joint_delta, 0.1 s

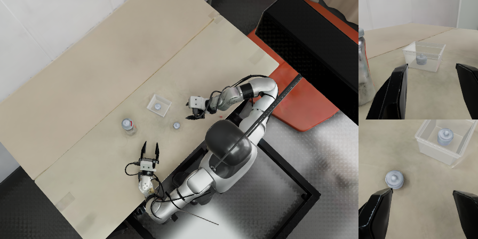R joints -54 -77 54 -41 90 32 -19, 257 -53 99, 52 57 -64, 73 -68 -1, 55. L joints -11 73 -61 10 -75 -63 -37, 254 161 90, 66 -75 9, -75 -66 1, 43. Camera -24 255 1392, 21 -19 -96, -67 -74 0

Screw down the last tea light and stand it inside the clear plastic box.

R515469493502478481546501 L500500500500500500500501
